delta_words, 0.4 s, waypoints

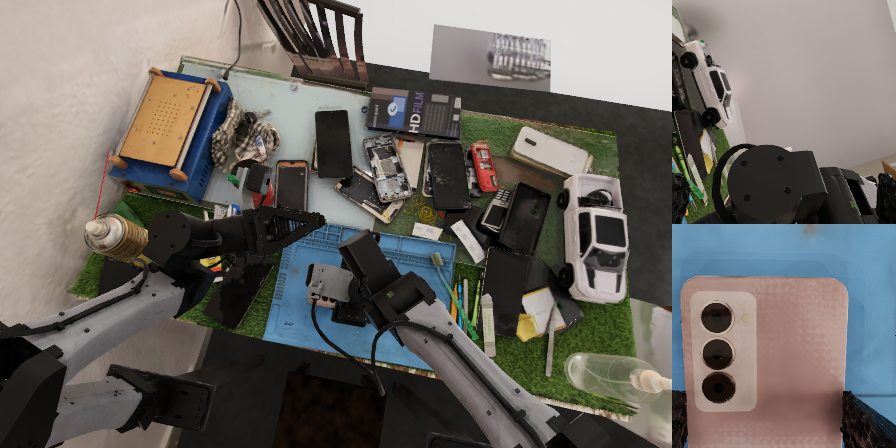R 11 715 77, -38 92 12, 19 -5 98, 74. L -33 512 156, 98 -11 14, -6 -95 -32, 91. Camera 746, 0 96 29, 100 0 0

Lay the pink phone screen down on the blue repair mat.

R right 14 down 20 near 21 tipnear 4 ccw 1 tipright 3 close 16 L right 0 open 1
